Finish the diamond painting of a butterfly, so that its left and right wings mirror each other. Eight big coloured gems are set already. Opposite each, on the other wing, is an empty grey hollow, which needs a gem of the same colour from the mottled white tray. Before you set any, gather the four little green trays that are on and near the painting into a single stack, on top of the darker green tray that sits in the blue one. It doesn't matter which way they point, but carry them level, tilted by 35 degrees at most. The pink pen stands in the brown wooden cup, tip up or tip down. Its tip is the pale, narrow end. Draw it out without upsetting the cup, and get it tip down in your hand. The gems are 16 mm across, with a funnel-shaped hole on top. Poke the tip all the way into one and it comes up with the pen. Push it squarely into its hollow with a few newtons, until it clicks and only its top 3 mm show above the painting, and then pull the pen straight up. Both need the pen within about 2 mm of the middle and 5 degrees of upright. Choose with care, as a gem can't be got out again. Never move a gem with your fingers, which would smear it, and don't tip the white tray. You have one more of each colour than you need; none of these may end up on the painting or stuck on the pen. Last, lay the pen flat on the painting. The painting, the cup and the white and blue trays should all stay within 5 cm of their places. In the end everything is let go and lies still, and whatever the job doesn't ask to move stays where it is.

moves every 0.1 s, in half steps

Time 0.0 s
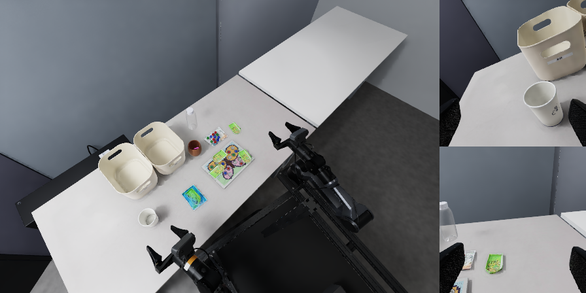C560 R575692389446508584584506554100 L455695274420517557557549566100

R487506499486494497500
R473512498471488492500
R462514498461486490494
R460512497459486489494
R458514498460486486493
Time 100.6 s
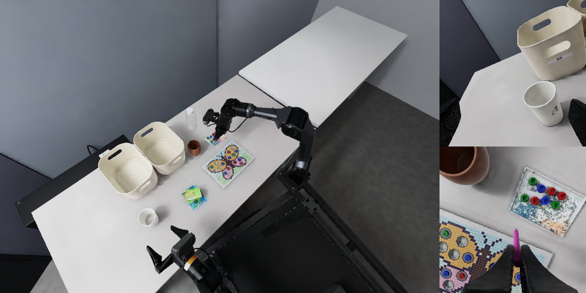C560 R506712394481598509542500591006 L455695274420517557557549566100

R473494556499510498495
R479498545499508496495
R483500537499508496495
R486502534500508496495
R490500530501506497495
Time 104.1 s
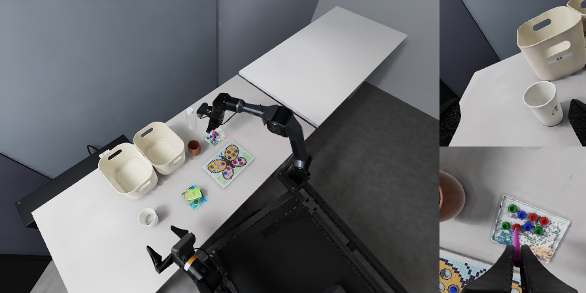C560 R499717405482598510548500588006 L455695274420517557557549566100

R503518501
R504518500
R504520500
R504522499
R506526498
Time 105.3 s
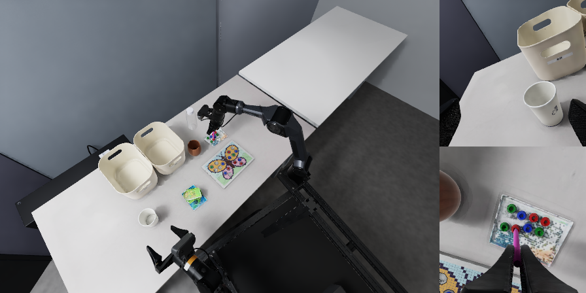C560 R499720406482598510548500588006 L455695274420517557557549566100

R500462500
R502450499
R515458472501494497495
R527464444501490497495
R522474448499490498495
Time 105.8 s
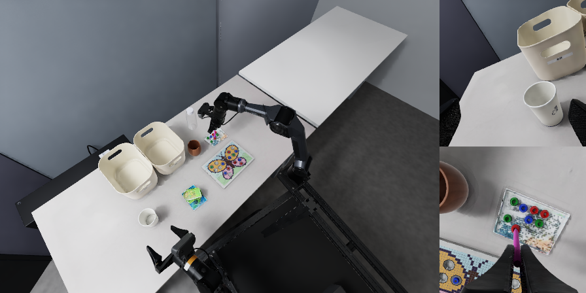C560 R502714402483598509546500589006 L455695274420517557557549566100

R520484438500484500495
R525492428500480500495
R528494415501478502495
R516492438501482504495
R514492438501482504495
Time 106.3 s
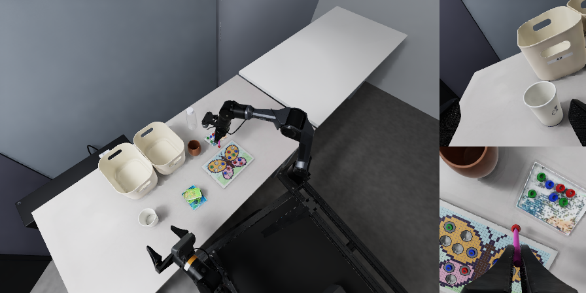C560 R507713389484598507537499593006 L455695274420517557557549566100

R519492430501480504495
R527494416500476504495
R516492438500482504495
R516492438500480504495
R521492429499480503495
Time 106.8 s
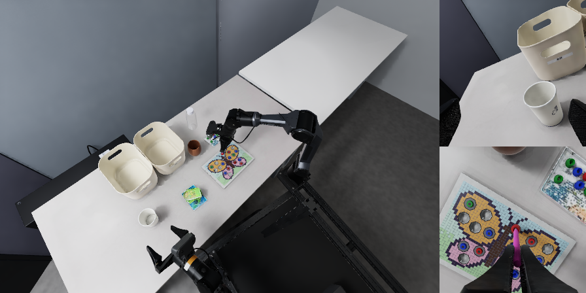C560 R512713377483598506526498597006 L455695274420517557557549566100

R528494413499476503495
R517494435499482503495
R518496437500482504495
R520496432500482504495
R524496426499480503495
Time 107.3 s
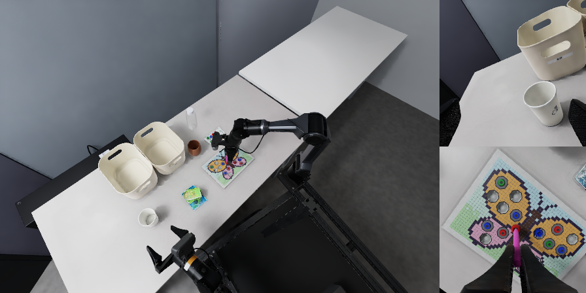C560 R517713364482598504513498599006 L455695274420517557557549566100

R520494436499484503495
R516496448499488503495
R514500455499492503495
R512502461499494503495
R511500468499496503495
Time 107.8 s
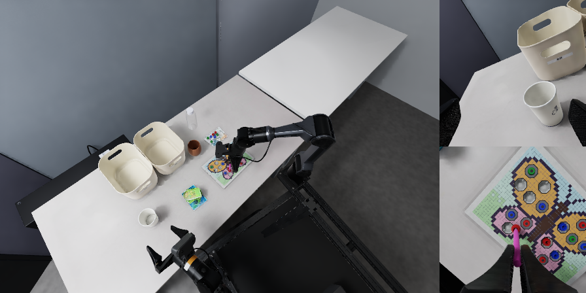C560 R521714354482598502505499600006 L455695274420517557557549566100

R508498473
R507496480500496504495
R504502488
R501506493
R501506493
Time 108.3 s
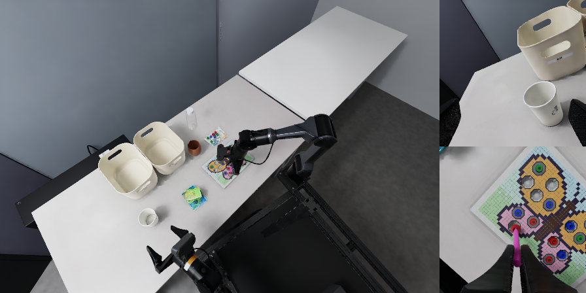C560 R522715352481598501505500600006 L455695274420517557557549566100

R500504494
R500504494
R500504494
R501504493
R502504495
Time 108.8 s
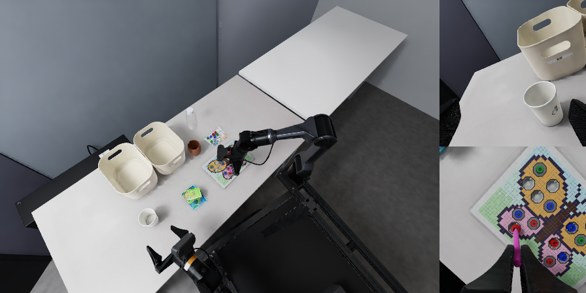C560 R521716352481598501504499600006 L455695274420517557557549566100

R502504495
R502502495
R502502495
R502502495
R500500496
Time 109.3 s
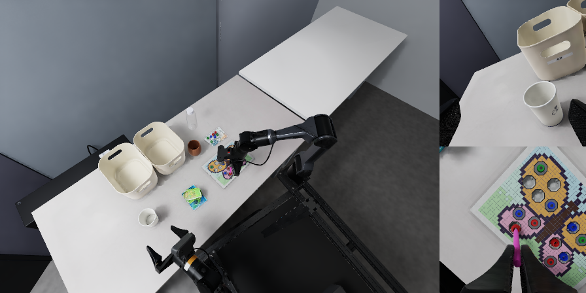C560 R522717351481598501504499600006 L455695274420517557557549566100

hold
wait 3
R500500500
R500502500
R500504500
R500506500
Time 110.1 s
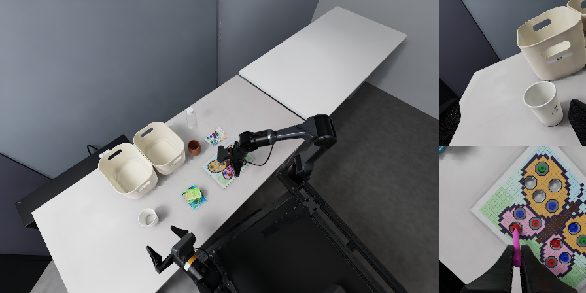C560 R522717351480598501504499600006 L455695274420517557557549566100

R500506500
R500508500
R502508499
R502508499
R502510499
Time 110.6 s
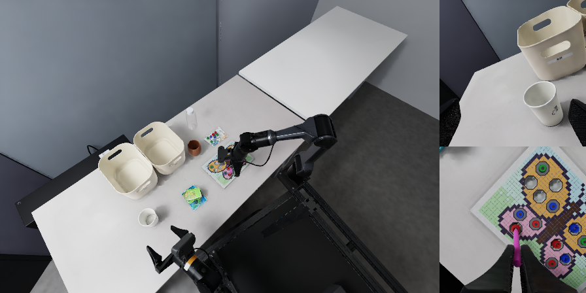C560 R522718351480598501504499600006 L455695274420517557557549566100

R500510500
R500514500
R501516502
R504524500
R509528501
